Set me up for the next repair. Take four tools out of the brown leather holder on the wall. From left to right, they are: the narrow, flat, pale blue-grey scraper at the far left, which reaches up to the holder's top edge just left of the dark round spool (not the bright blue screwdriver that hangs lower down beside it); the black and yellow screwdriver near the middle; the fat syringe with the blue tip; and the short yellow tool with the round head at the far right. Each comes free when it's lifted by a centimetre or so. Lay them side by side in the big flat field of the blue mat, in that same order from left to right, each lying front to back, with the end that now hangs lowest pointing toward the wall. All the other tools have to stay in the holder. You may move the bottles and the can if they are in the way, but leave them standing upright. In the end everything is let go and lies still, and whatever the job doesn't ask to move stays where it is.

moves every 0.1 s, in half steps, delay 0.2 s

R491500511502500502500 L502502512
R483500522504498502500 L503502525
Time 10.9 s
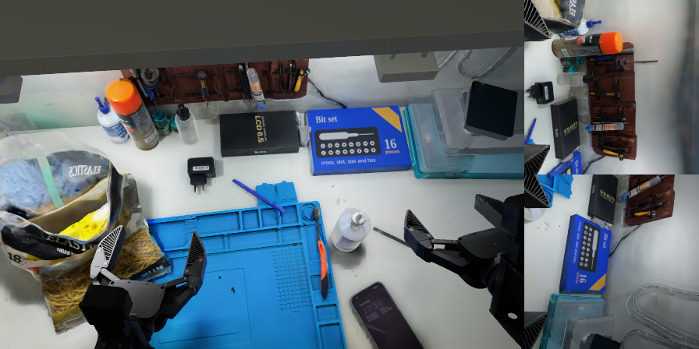C566 R569657311482558580598500522108e610642194 L462656303510526596599498490108e451632157

R461502551505494507484e514506548 L509504556500496500485e466540560
R442502575509492511484e511512570 L514508580498494500485e462556590
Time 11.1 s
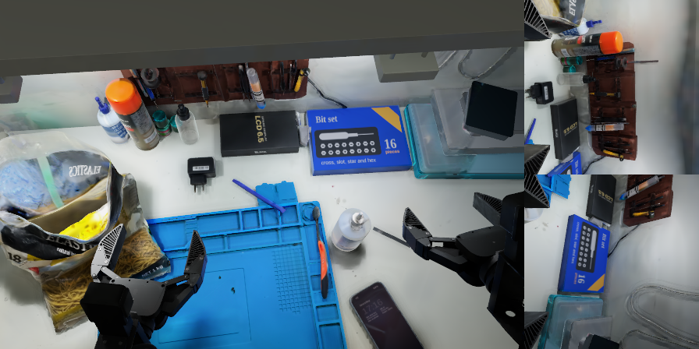C566 R566657314480556580597501523107e611643197 L462657306509527596600498491108e449635160

R427502595512490514471 L524506608498496502471
R412504604512488514478 L524504624498492502478
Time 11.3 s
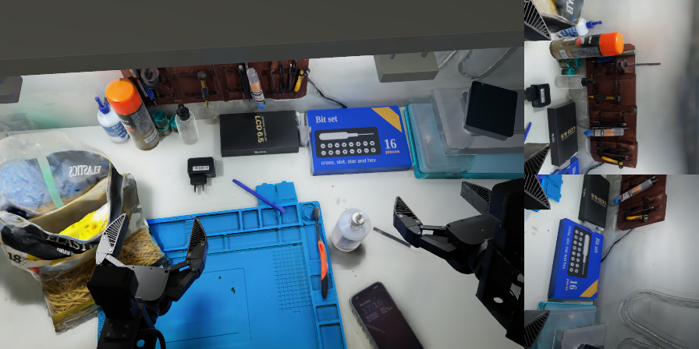C566 R560657323476552582597505525094e611644204 L463659315507529596600498494095e447641170

R410504607513486512471 L525498634498492502471
R407500609515484512480 L527496635496494501480e506542660
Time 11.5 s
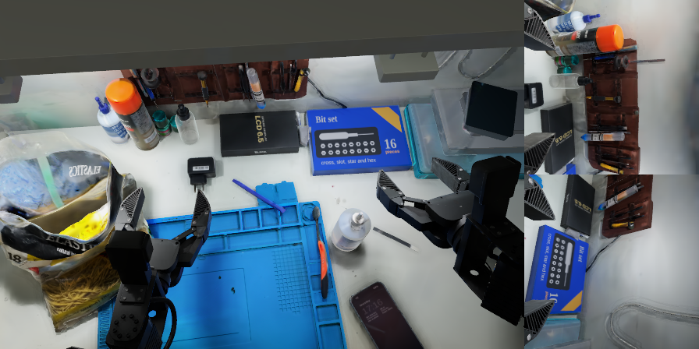C566 R552657334470547583595508530077e609646213 L465660327503531595600499497078e449648184

R409500609515484510472 L525494634494492501471e503524664
R408502607513484508480 L525496632492492503479
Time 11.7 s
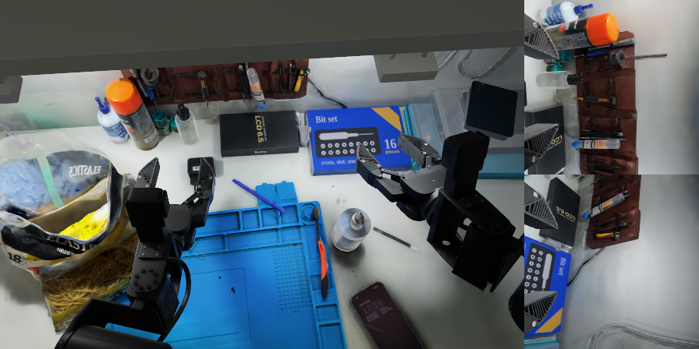C566 R543657345464541584593510535061e607647222 L467661341500533594600499500063e450651200

R417500596513486506475 L525494616492494503476
R424498585511486506484 L523492600492496503484e513484621
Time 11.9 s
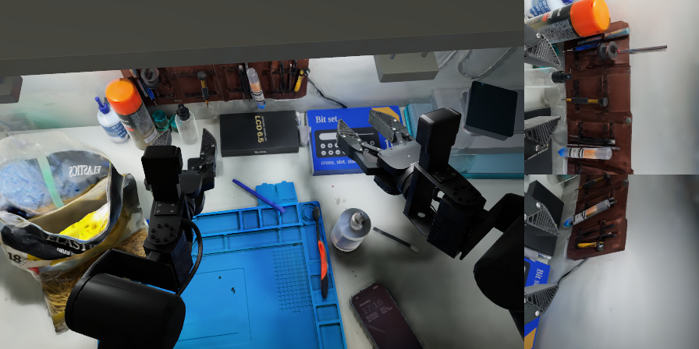C566 R534658356458536584591511541046e603647231 L469662353497537593600500503047e453652214

R448502558508490503486 L515494569494496501487e493482586
R469500538506494503493 L508494545498498502493
